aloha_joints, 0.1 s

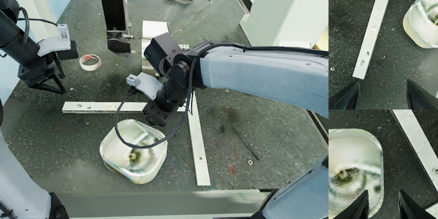R joints 39 92 68 -44 -9 -20, 270 22 115, 19 35 -92, 87 -50 -1, 39. L joints 17 103 99 -87 22 89, 330 264 186, 9 -36 -93, -95 -30 2, 60. Camera -66 21 553, 63 -5 -77, -3 -100 4
[0.299, 1.799, 1.730, -1.514, 0.380, 1.559, 0.61, 0.685, 1.603, 1.188, -0.767, -0.151, -0.340, 0.40]

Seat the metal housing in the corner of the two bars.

[0.299, 1.799, 1.730, -1.514, 0.380, 1.559, 0.62, 0.702, 1.660, 1.165, -0.684, -0.147, -0.331, 0.38]
